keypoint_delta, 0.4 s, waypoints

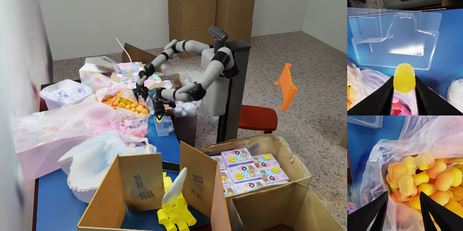R -226 1155 1870, 3 100 -7, -93 0 -38, 47. L -96 1170 1689, -2 100 5, 24 6 -97, 31. Camera 1296, 0 56 83, 100 0 0

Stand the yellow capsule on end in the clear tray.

R494504505500502511491501508 L500513504502499498506503487
